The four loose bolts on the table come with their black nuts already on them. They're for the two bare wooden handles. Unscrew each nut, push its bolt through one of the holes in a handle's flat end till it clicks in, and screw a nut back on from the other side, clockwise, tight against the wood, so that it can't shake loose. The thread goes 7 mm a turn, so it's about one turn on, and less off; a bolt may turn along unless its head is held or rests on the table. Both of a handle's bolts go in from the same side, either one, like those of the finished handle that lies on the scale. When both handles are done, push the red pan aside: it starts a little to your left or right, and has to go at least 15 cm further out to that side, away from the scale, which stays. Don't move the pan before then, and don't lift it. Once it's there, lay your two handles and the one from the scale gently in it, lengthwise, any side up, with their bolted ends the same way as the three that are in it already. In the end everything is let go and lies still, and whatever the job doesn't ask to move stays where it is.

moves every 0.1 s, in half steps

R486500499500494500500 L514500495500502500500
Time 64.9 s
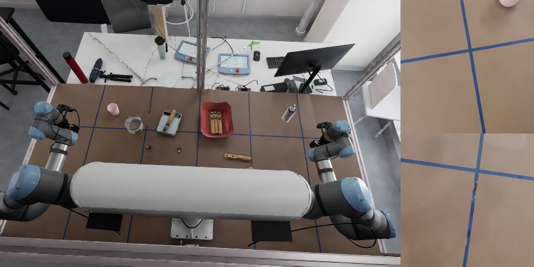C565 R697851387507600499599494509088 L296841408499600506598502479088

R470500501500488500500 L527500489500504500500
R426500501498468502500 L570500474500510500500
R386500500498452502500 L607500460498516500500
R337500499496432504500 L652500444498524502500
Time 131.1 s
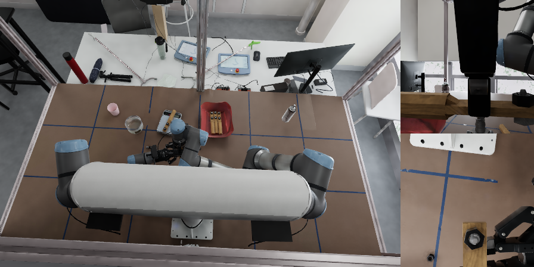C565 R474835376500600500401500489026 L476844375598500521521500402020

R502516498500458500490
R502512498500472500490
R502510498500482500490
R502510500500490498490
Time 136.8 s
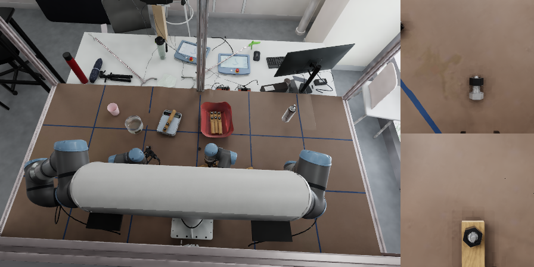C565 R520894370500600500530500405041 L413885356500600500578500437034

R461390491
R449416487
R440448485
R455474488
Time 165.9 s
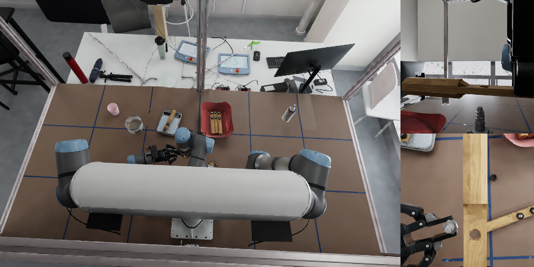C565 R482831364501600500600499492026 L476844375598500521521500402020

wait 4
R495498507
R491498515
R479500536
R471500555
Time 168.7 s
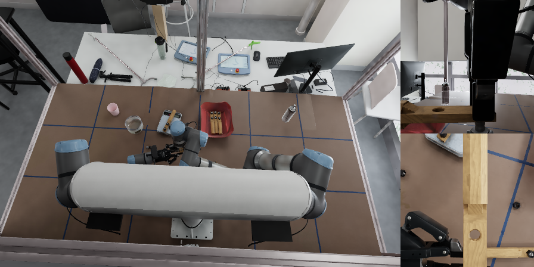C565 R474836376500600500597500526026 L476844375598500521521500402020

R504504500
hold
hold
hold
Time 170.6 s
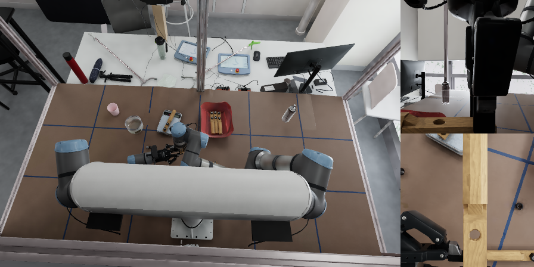C565 R475840376499600500596501527026 L476844376598501521521500402020

R502508498 L500496500500500498514
R502508498 L498500498500500498514
R502508498 L496504498500500498514
R504508498 L482510496500500498514
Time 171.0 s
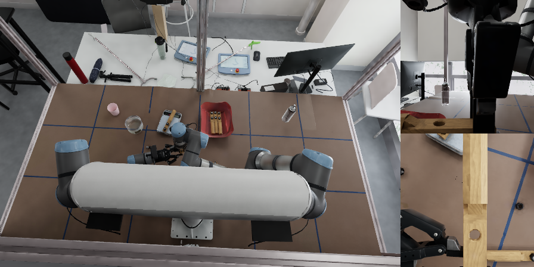C565 R475840376499600500596501527026 L475844375598500521521500402034

R500500500 L500500500
hold
hold
hold
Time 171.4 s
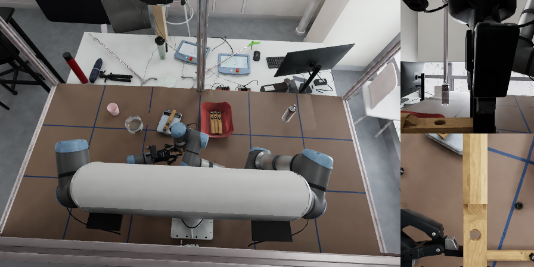C565 R475840376500600500596500526026 L475844375598500521521500402034

hold
hold
hold
hold
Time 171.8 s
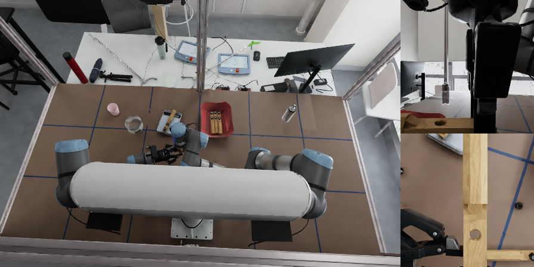C565 R475840376500600500596500526026 L475844375598500521521500402034

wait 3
L498504498
L498508498
L496516498
L494522499
L478522496
R500500502 L463522493
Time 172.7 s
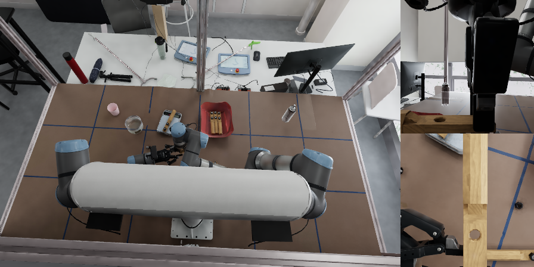C565 R475841376500600500596500526026 L475845375598499521521500402034

R519498506500484502490 L433516492501500508500
R537498511500470502490 L405514495499500516500
R578498523500436502490 L382512507497500534500
R614500534500410500490 L367512520497502553500
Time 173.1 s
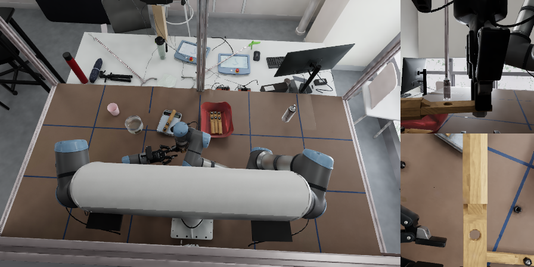C565 R479840377499600500592501539026 L465846375598505521521501402034

R649506545500382500490 L357512539495502573500
R673514550500364500490 L350512552494504587500
R688540555500350500490 L343512561491504597500
R696564556500344500490 L339512565489506603500
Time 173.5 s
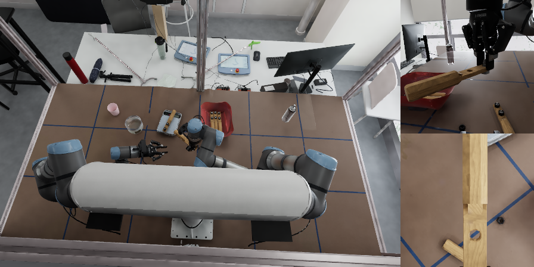C565 R498843383500600500559501580026 L449848381591537519518507402034

R696600556500344500490 L335518565488506608500
R696628556500344500490 L331522566486508608500
R673650548500364500490 L329548566486510608500
R648664543500382500490 L329574566484510606500
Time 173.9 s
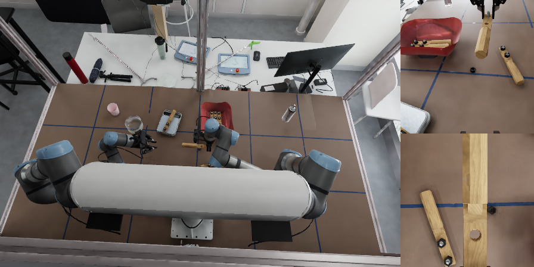C565 R520857389500600499500501600026 L430851390565574515511510401034

R607670528500416500490 L329614564482512606500
R572674520500446500490 L331648564480512606500
R545666510500468500490 L343664559481512598500
R524658502500484500490 L354670553480512590500
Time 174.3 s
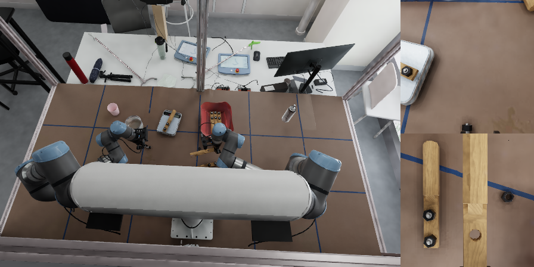C565 R530877392500600499472501596026 L411867398528596507503506400034

R514638499500492500490 L379648543484510572500
R508620497 L408622530487508555500
R504592498 L439584518491506535500
R504572498 L461552510494502521500
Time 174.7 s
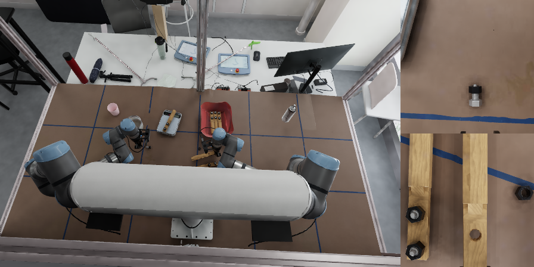C565 R531892393500600500470501595026 L400882403504600501498501400034

R502548498 L476530502497502512500
R502530498 L486516499497500506500
R502516498500500500515 L490510499
R502508498500500500515 L492506499
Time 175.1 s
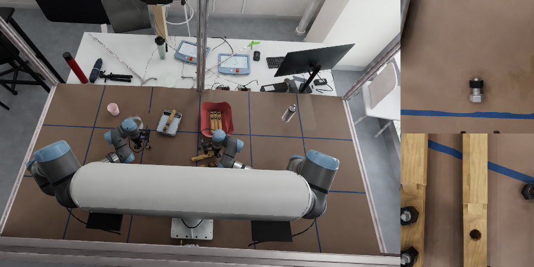C565 R531896393500600500470500595026 L398885403501600500498500400034

R502502498500500500515 L494506499
R502496498500500500515 L496504498
R502464498500500500515
R502434500
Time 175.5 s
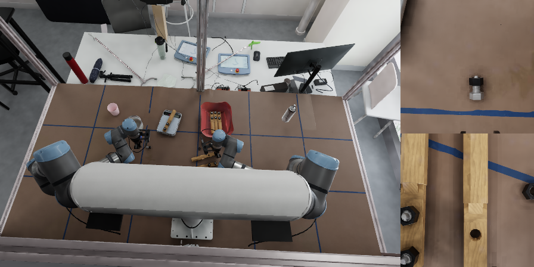C565 R531895392500600499470501595041 L397885403500600499498499400034

R521410506
R539396514
R560420521
R577448525
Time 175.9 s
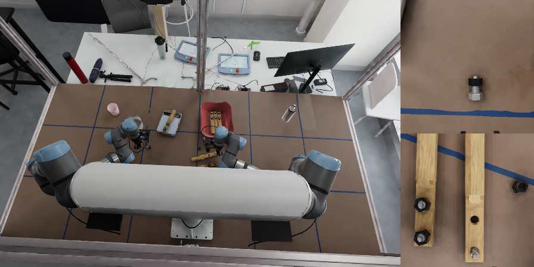C565 R535885393500600499470501595041 L398886403500600499498499400034

R564476520
R550496516
R529502509
R517502507
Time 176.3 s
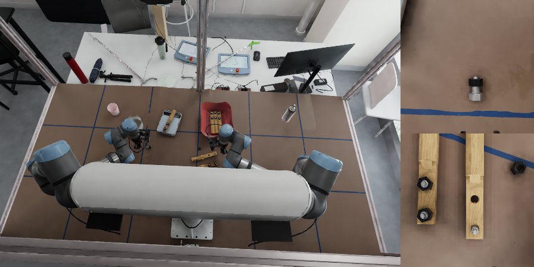C565 R541884395500600499470501595041 L398885403500600499498499400034

R508500503
R506500503
R504498502
R502498502
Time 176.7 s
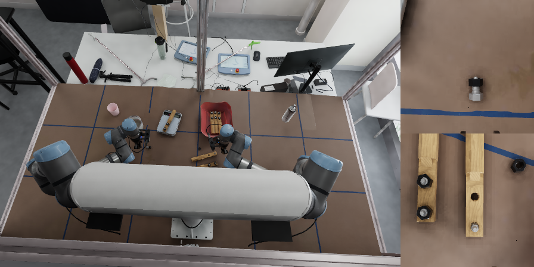C565 R542884395500600500470501595041 L398885403500600499498499400034

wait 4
L514504499
L530508499500498500500
L544528500500496500500
L556548497
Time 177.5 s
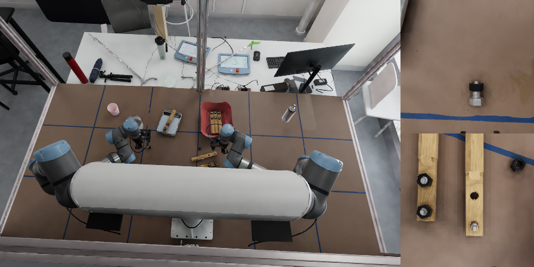C565 R542884396500600500470501595041 L400886403500600499499499400034

L546566498
L534578499
L522572498
L512562499
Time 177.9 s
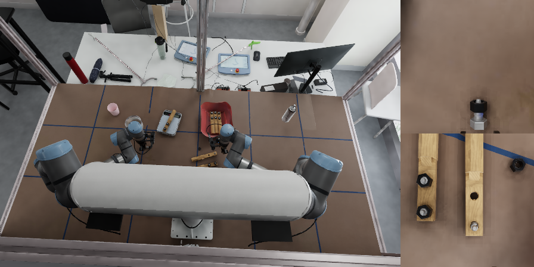C565 R542884396500600500470500595041 L404894403500600499500499400034

L508542497
L506526497
L504514498500498500466
L504508500500498500466
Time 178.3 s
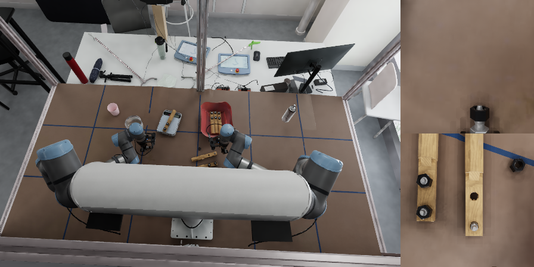C565 R542884396500600500470500595041 L405898403500600499500499400034

L504504500500498500466
L504504500
L502494500500500500475
L502484498500500500480
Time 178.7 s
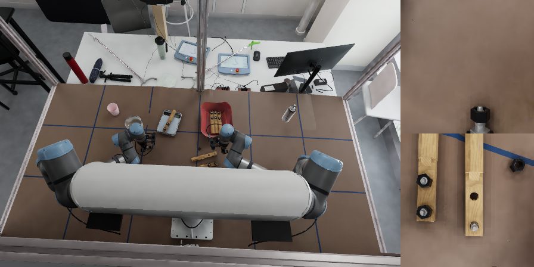C565 R542884396500600500470500595041 L405899403500600499501499400020

L500446498500500500480
L500410498500502500480
L512358495503500492490
L525316490503498484490
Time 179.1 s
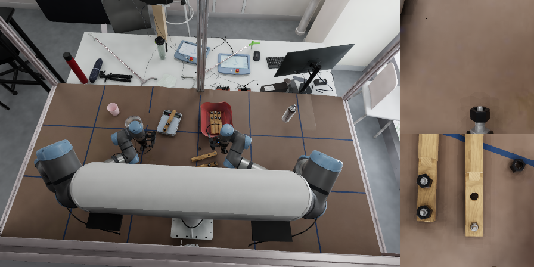C565 R542884396500600500470500595041 L406889403501600500501500400020

L558286477507496463490
L585266464511492445490
L616278451513490426490
L637294443516490412490
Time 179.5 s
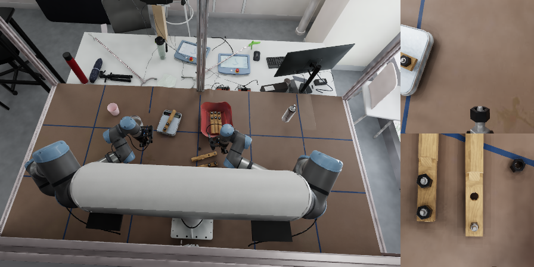C565 R542884396500600500470500595041 L416864400521598505504504400020

R500486500500500500493 L651340436515488402490
R500470500500500500493 L658380431515490398490
R500426500500500500493 L660420429512490394490
R500384502 L660450427512490392490
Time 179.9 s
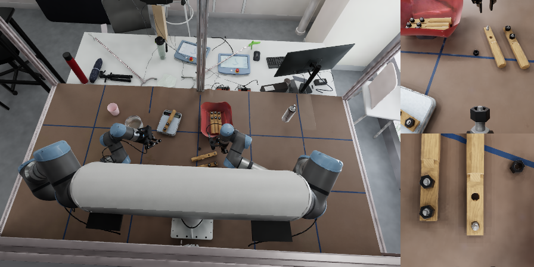C565 R542880395500600499470501595036 L436848392558580513511508401020

R500334504 L660468429510492393490
R500298502 L660476427510492391490
R483276493500514500500 L660480429508494391490
R466262483500526500500 L658482429508494391490
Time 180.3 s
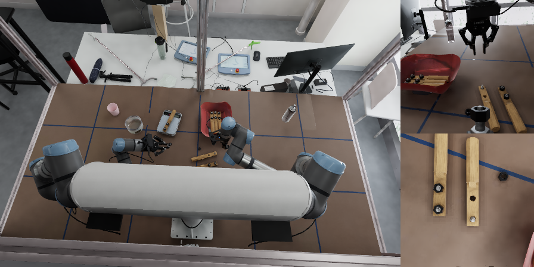C565 R541858395500600499471501596034 L456846384587546519518507402020

R424280461500556500500 L641484435505496401490
R386300442500584502500 L625486442506496411490
R348350423500612502500 L592488455504498431490
R319392408500632500500 L567492468502498452490
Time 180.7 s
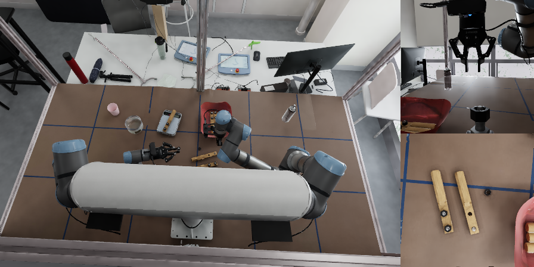C565 R529835390500600499502501600034 L472844377597510521521502402020

R300434400500644500500 L540494480501498470490
R288460395500652500500 L521496490501500484490
R281480391500656500500 L510498495501500492490
R277488390500660500500 L504498498
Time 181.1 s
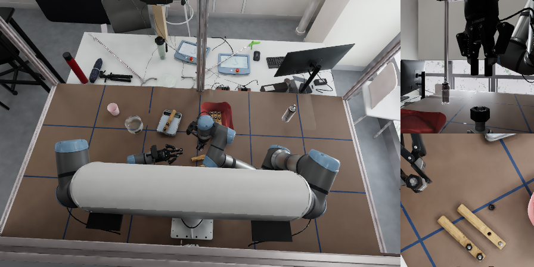C565 R505829378500600500558500582034 L476844375598501521521500402020

R290494395500650500500
R302498402500642500500
R344512422500612500500
R384524440500584500500
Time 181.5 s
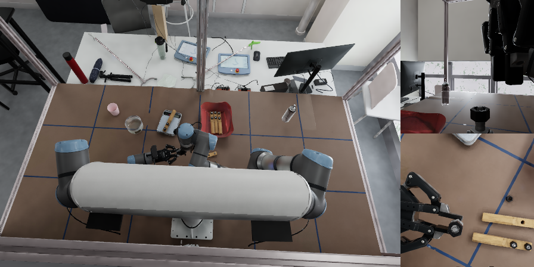C565 R483829367500600500592500538034 L476844375598500521521500402020

R428524462500552500500
R458520480500528500500
R479512490500514500500
R489506495500506500500
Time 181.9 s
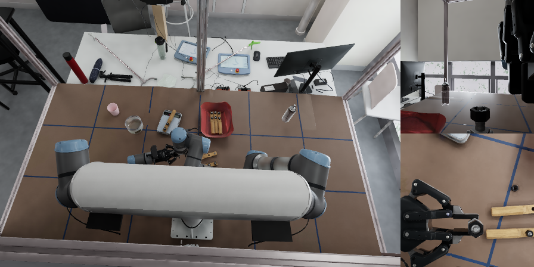C565 R476832364500600500597500522034 L476844375598500521521500402020

R494502499
hold
hold
hold
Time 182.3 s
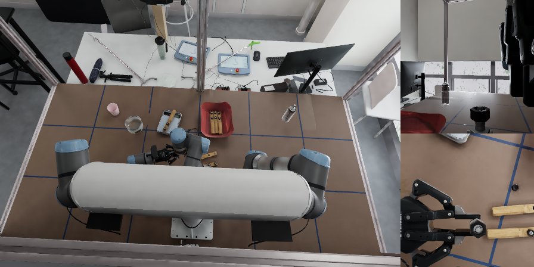C565 R476832364500600500598500521034 L476844375598500521521500402020

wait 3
R499500516
R497500530
R493500561500502500500
R490500585502504500500
R491504577
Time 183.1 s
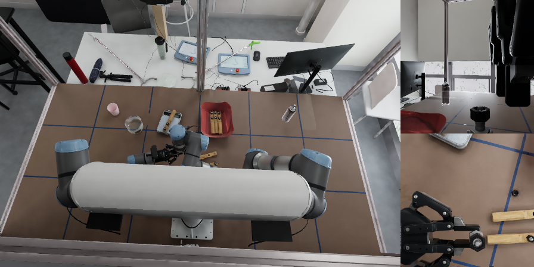C565 R475832369500600500598500521034 L476844375598500521521500402020

R494506563
R496516541
R498526524
R499528514
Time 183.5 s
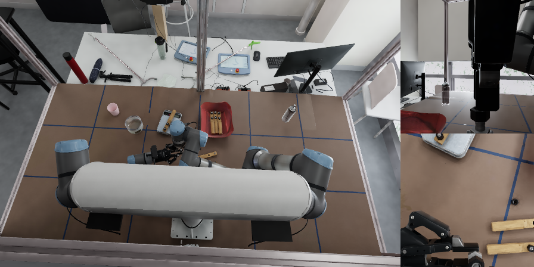C565 R474834375500600501598500520034 L476844375598500521521500402020

R503526508
R505522506
R504516504
R504510502
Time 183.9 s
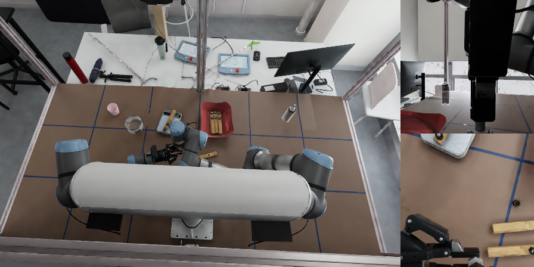C565 R474836376500600501598500520034 L476844375598500521521500402020

R504508502
R504506500498500500466
R502504500498500500466
R502502500500486500466
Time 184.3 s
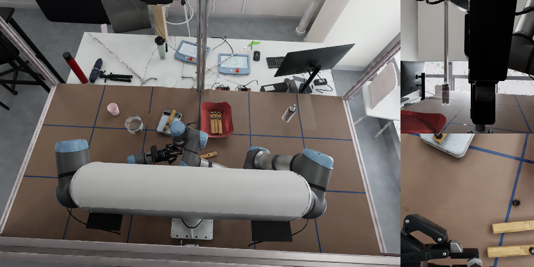C565 R474837375500600500598500520030 L476844375598500521521500402020

R502500502500470500490
R502498502500438500475
R500498502500410500481
R500496502500384500482
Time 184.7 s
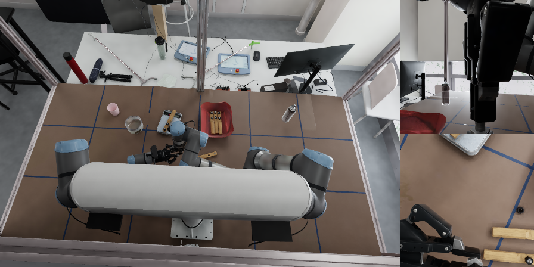C565 R474837375500600500591500542019 L476844375598500521521500402020

R500496502500366500482
R500496502500354500490
R500496502500348500490
R500496502500344500490
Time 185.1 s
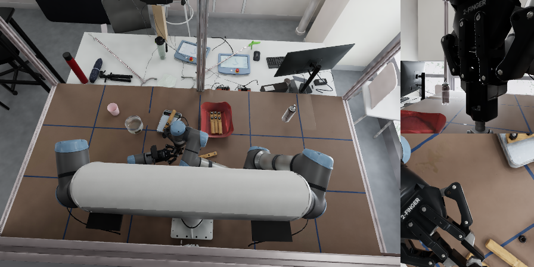C565 R474837375500600500552500585019 L476844375598500521521500402020

R498496502500344502490
R498496500500342502490
R498496500500342502490
R498496500500342500490
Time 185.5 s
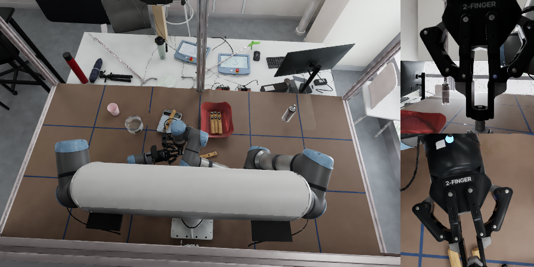C565 R474837376500600500489500599019 L476844375598500521521500402020

R498496500500342500490
R500496500500344500490
R498496500500344500490
R498496498500344500490
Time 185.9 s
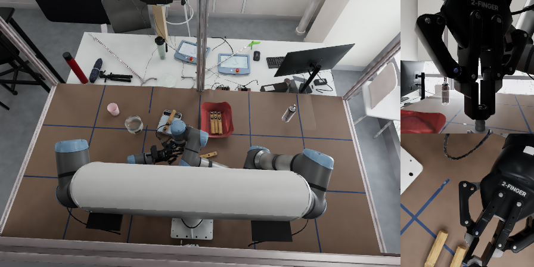C565 R474837376500600500430500571019 L476844375598500521521500402020

R498494498500342500490
R500494498500342500490
R500496498500342500490
R500494498500342500490
